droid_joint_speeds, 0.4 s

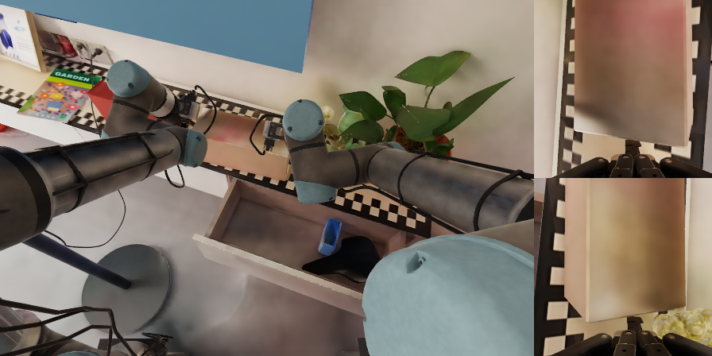R joints 102 -76 120 -161 -101 115, 563 -101 375, 47 -9 -88, 84 -24 48, 0. L joints 72 -70 111 -158 -91 -92, 658 228 372, 42 -16 -89, -86 24 -45, 0. Camera 66 -3 1018, 52 -1 -85, 0 -100 1

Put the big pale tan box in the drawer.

[0.01, 0.02, -0.01, 0.00, 0.00, 0.01, 1.00, -0.01, 0.01, 0.00, -0.01, 0.00, -0.01, 1.00]
